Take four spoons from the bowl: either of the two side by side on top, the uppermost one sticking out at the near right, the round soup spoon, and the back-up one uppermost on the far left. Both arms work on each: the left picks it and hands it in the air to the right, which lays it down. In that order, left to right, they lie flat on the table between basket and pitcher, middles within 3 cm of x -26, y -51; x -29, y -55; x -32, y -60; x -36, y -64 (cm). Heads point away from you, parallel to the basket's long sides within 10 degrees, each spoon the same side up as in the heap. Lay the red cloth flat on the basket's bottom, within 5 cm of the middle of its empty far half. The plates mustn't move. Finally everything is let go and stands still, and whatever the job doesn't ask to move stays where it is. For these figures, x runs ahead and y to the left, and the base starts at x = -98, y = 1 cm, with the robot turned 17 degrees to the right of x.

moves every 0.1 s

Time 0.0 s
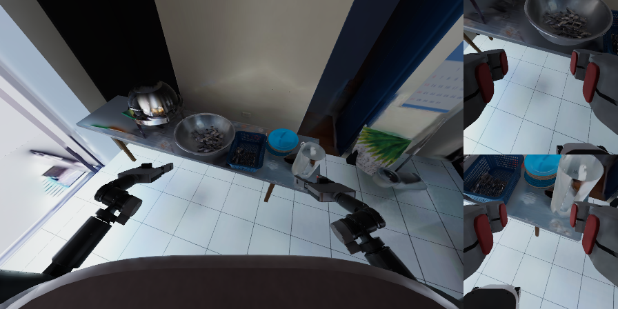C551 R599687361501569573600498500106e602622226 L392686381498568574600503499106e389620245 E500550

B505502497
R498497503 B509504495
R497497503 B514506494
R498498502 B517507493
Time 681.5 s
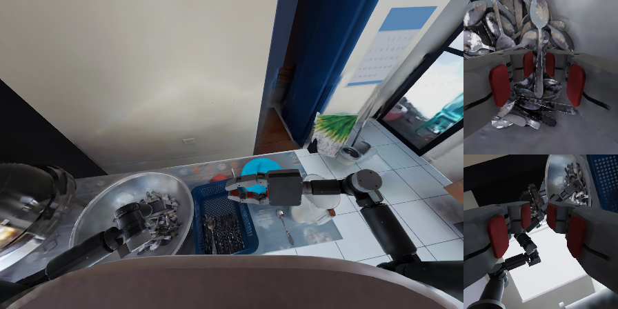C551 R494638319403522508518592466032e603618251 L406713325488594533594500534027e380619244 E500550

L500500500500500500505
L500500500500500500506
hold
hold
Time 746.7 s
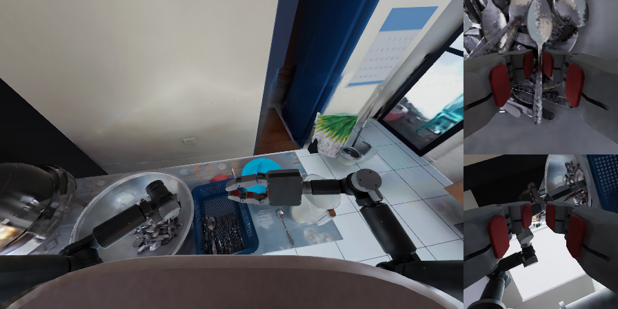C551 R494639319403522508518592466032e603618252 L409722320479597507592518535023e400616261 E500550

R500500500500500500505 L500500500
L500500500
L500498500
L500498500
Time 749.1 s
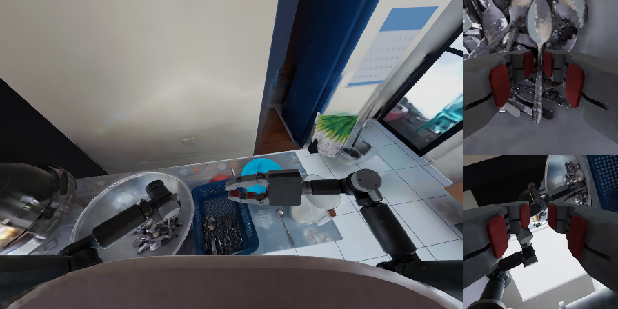C551 R494639319403522508518592466036e603618252 L409721320479597507592518535023e400616261 E500550

hold
hold
hold
R500499500500500500506
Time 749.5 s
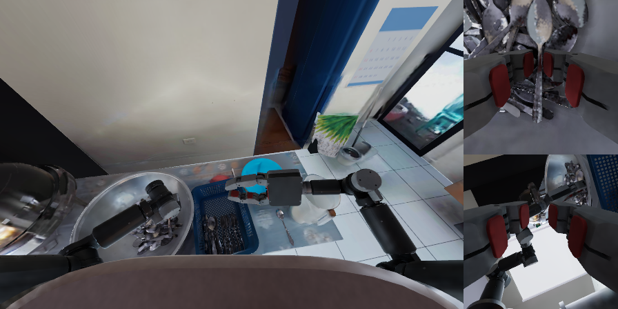C551 R494639319403522508518592466036e603618252 L409721320479597507592518535023e400616261 E500550

hold
hold
R500500500500500500505
hold
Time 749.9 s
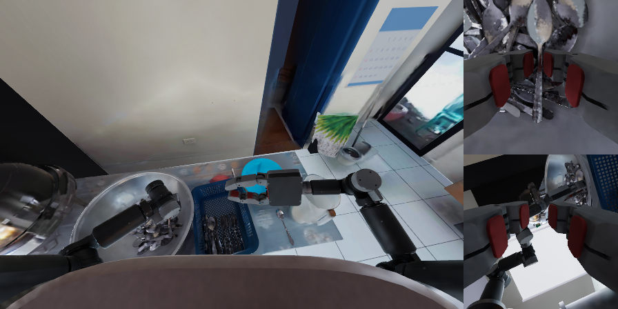C551 R494639319403522508518592466034e603618252 L409721320479597507592518535023e400616261 E500550

hold
hold
hold
hold
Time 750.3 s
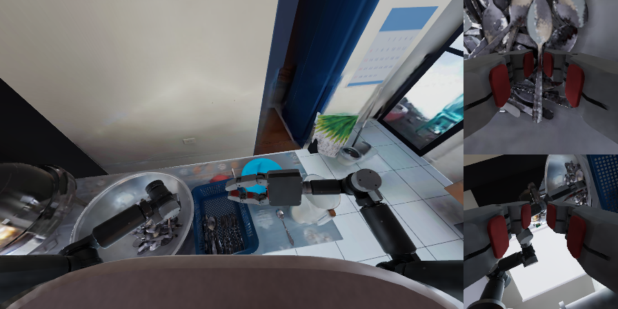C551 R494639319403522508518592466031e603618252 L409721320479597507592518535023e400616261 E500550

hold
hold
hold
L500499500500500499496
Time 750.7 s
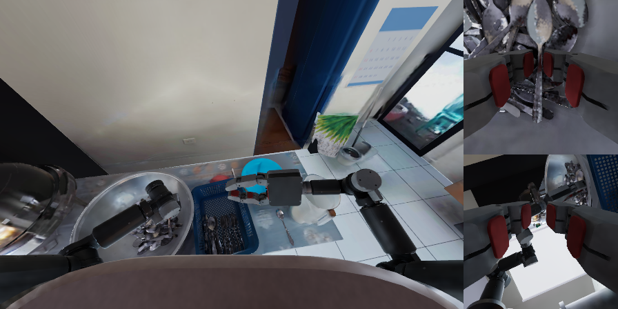C551 R494639319403522508518592466030e603618252 L409721320479597507592518535023e400616261 E500550

R500499500500500500505 L501499500501500497500
L500500500501501497500
L500501499501501497500
L500501500501500497496
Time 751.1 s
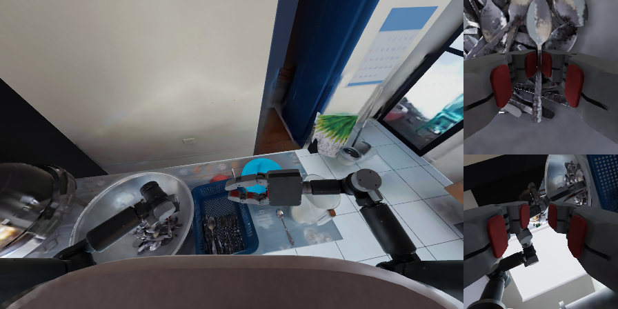C551 R494639319403522508518592466036e603618252 L409722320483598508593513535015e397617259 E500550

L499501500501500497500
L500501500501500498505
L499501499
hold
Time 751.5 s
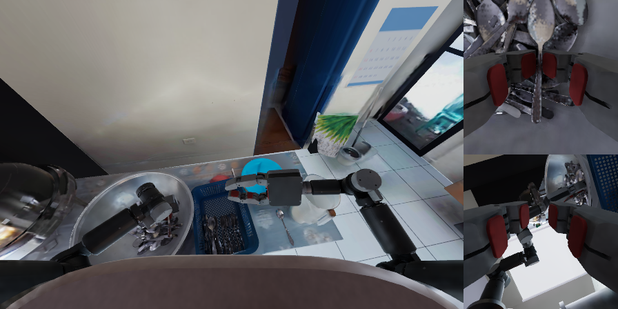C551 R494639319403522508518592466035e603618252 L409722320485598509593511535011e396617257 E500550

hold
hold
R500500500500500500506
hold
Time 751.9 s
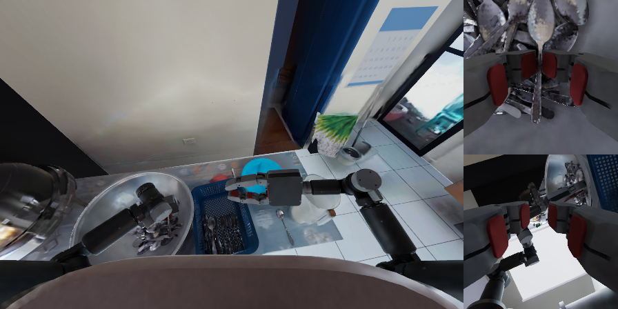C551 R494639319403522508518592466035e603618252 L409723320485598509593511535011e396618257 E500550

hold
R500500500500500500506
hold
hold
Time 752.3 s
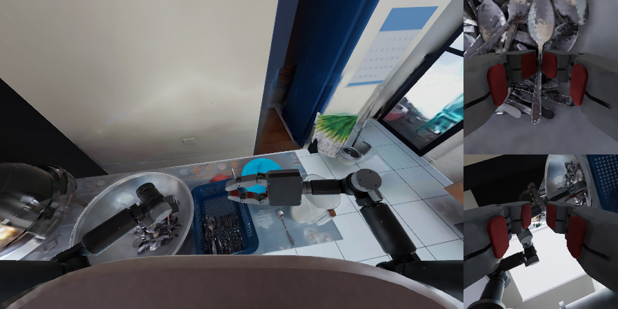C551 R494639319403522508518592466032e603618252 L409722320485598509593511535011e396618257 E500550

hold
hold
hold
hold
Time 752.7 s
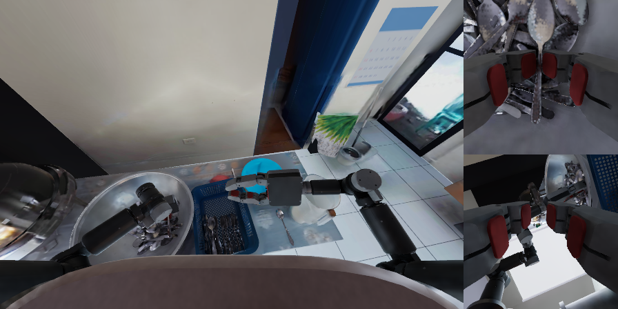C551 R494639319403522508518592466034e603618252 L409722320485598509593511535011e396618257 E500550

R500499500500500500505
hold
hold
hold
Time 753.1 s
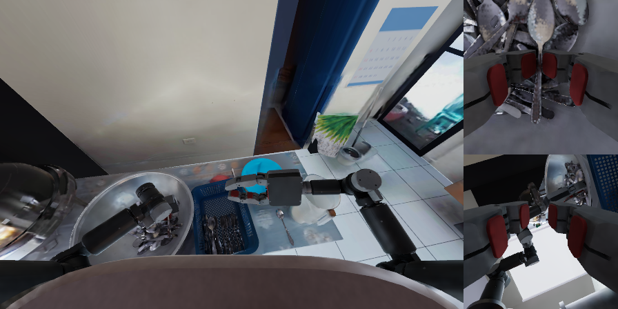C551 R494639319403522508518592466037e603618252 L409722320485598509593511535011e396618257 E500550

hold
hold
hold
hold
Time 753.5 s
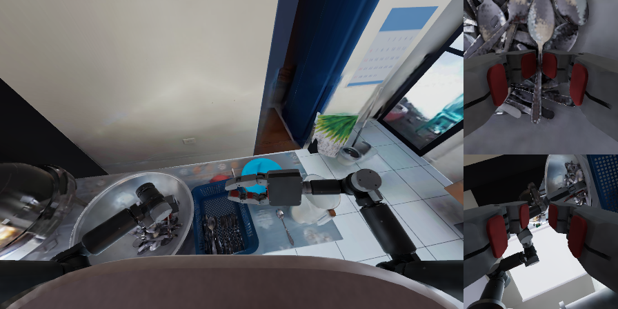C551 R494639319403522508518592466036e603618252 L409722320485598509593511535011e396618257 E500550

hold
hold
R500500500500500500505
R500500500
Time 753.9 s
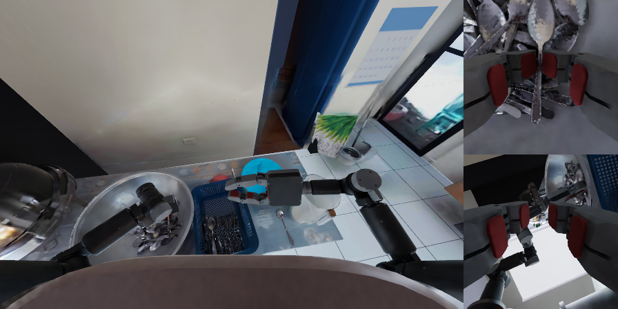C551 R494639319403522508518592466034e603618252 L409722320485598509593511535011e396618257 E500550

hold
hold
hold
hold
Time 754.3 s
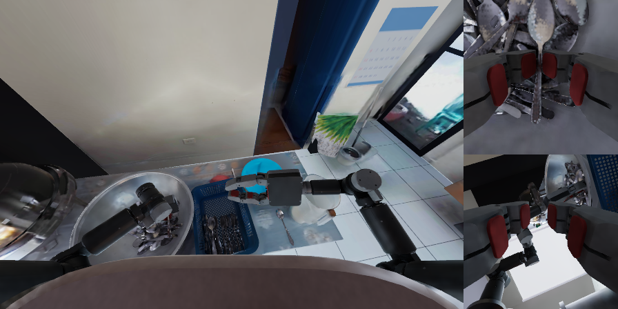C551 R494639319403522508518592466034e603618252 L409722320485598509593511535011e396618257 E500550

hold
R500499500500500500507
hold
hold
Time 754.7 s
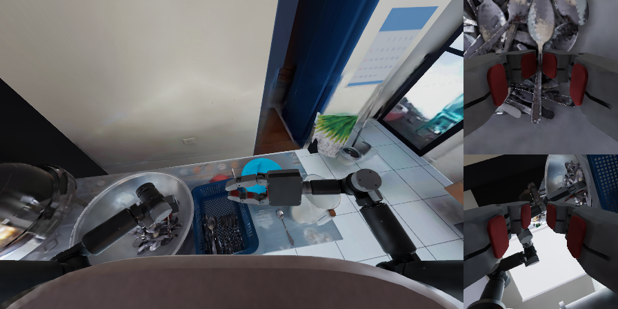C551 R494639319403522508518592466034e603618252 L409722320485598509593511535011e396618257 E500550

R500500500500500500505
hold
hold
R500500500500500500506
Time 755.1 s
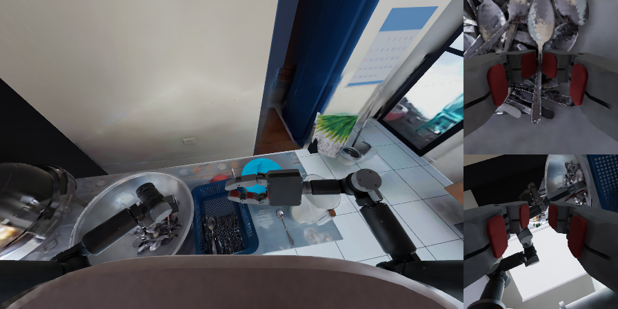C551 R494639319403522508518592466035e603618252 L409722320485598509593511535011e396618257 E500550

hold
hold
R500499500500500500505
hold
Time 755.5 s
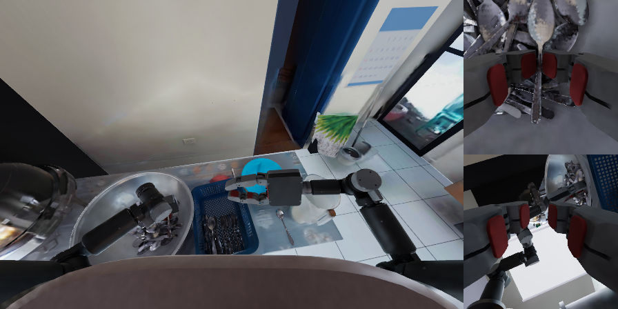C551 R494639319403522508518592466033e603618252 L409722320485598509593511535011e396618257 E500550

hold
R500500500500500500506
hold
hold
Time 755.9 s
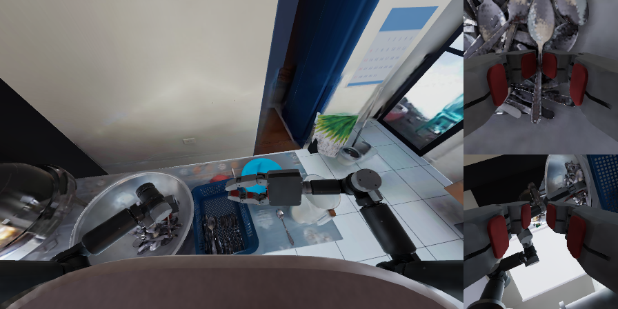C551 R494639319403522508518592466032e603618252 L409722320485598509593511535011e396618257 E500550

L500498500
R500500500500500500505 L500496500
R500500500 L500495501
L500495500
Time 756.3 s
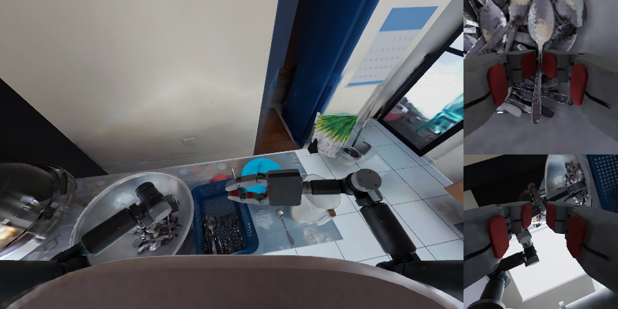C551 R494639319403522508518592466033e603618252 L409721320485598509593510535011e396618257 E500550

R500499500500500500507 L500495500
L500495500
L500497500
R500500500500500500507
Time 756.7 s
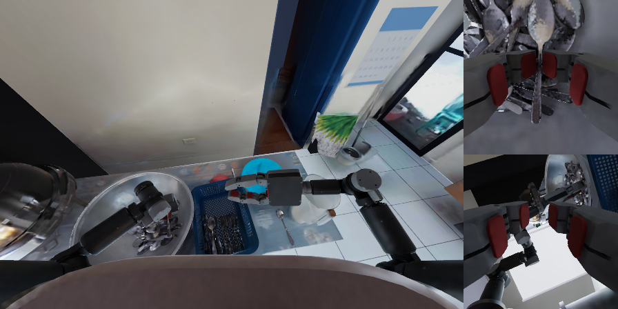C551 R494639319403522508518592466036e603618252 L409720320485598510593510535011e395618257 E500550

hold
hold
hold
hold
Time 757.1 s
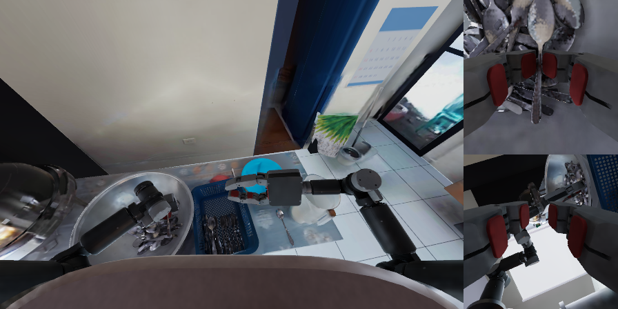C551 R494639319403522508518592466034e603618252 L409720320485598510593510535011e395618257 E500550

hold
hold
hold
hold
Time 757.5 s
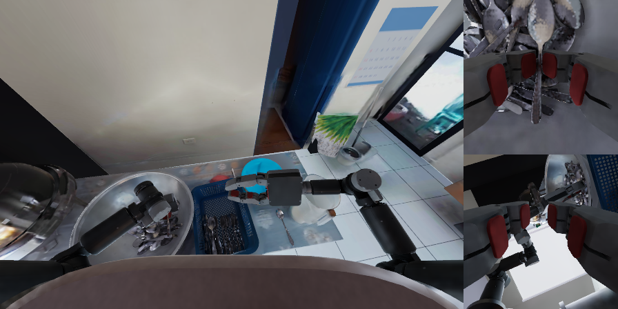C551 R494639319403522508518592466032e603618252 L409720320485598510593510535011e395618257 E500550

hold
R500499500500500500506
hold
hold
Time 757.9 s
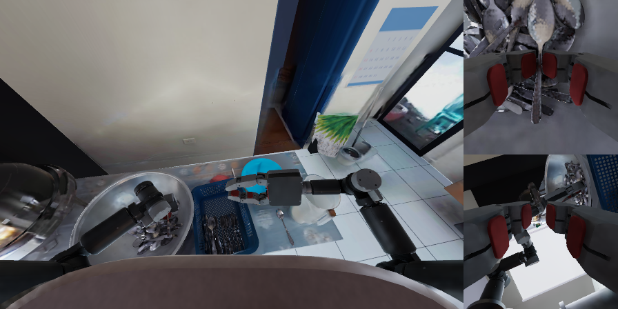C551 R494639319403522508518592466032e603618252 L409720320485598510593510535011e395618257 E500550

hold
hold
hold
hold
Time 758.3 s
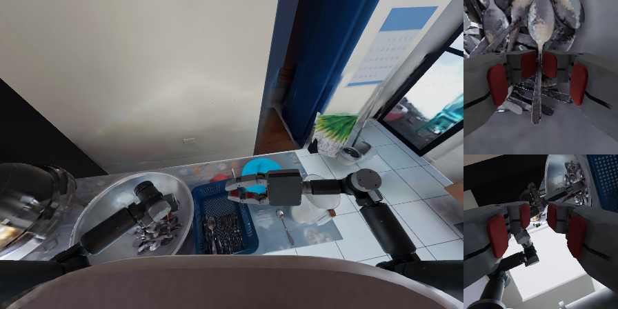C551 R494639319403522508518592466035e603618252 L409720320485598510593510535011e395618257 E500550

hold
hold
hold
R500500500500500500508
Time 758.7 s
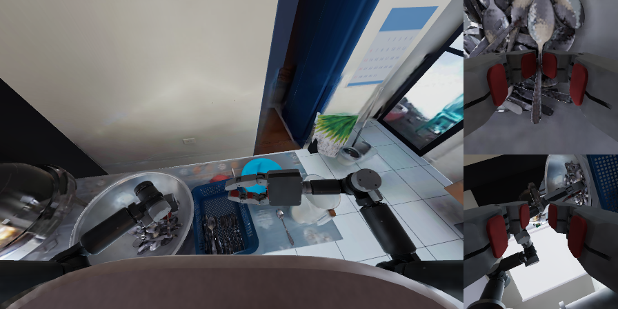C551 R494639319403522508518592466036e603618252 L409720320485598510593510535011e395618257 E500550

hold
hold
R500500500500500500507
hold
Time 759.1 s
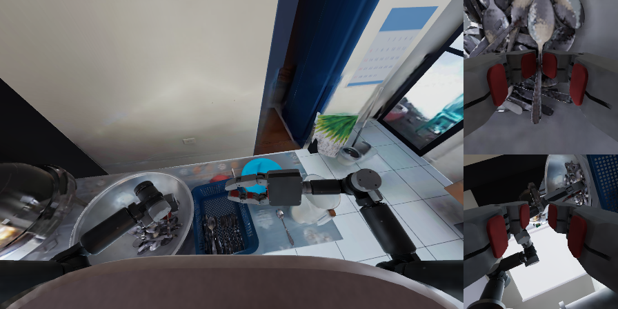C551 R494639319403522508518592466033e603618252 L409720320485598510593510535011e395618257 E500550

hold
hold
hold
hold
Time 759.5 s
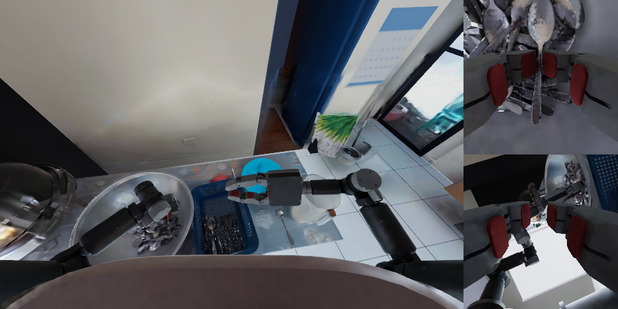C551 R494639319403522508518592466032e603618252 L409720320485598510593510535011e395618257 E500550

hold
hold
hold
hold
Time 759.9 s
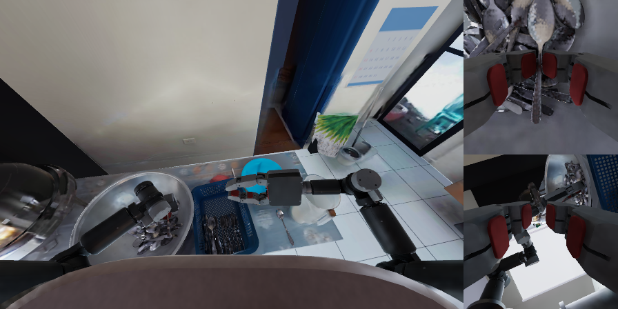C551 R494639319403522508518592466029e603618252 L409720320485598510593510535011e395618257 E500550

R500499500500500500506
hold
hold
R500499500500500500505
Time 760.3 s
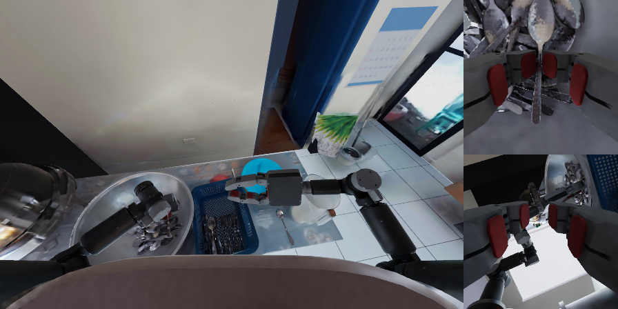C551 R494639319403522508518592466036e603618252 L409720320485598510593510535011e395618257 E500550

R500500500
hold
hold
R500499500500500500506
